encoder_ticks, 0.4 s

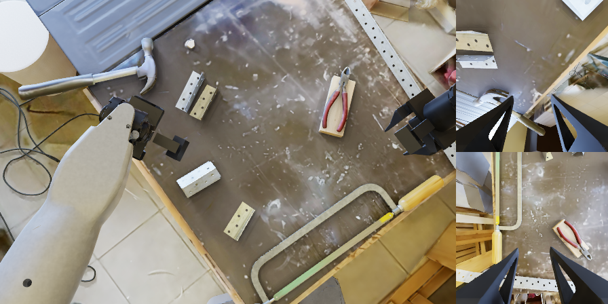R joints -57 -65 79 96 -11 -4 69, 508 -280 142, -15 40 -90, 94 33 -1, 54. L joints 56 40 -76 -76 -33 -2 68, 677 206 64, 19 2 -98, -74 66 -13, 66. Camera 436 85 914, 17 -5 -98, -26 -97 0
1395,1311,2944,3139,1918,2006,2838,54,2680,2497,1188,1186,1671,2026,2817,66

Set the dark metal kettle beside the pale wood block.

1396,1312,2945,3139,1919,2004,2839,54,2685,2460,1221,1298,1683,2095,2792,57
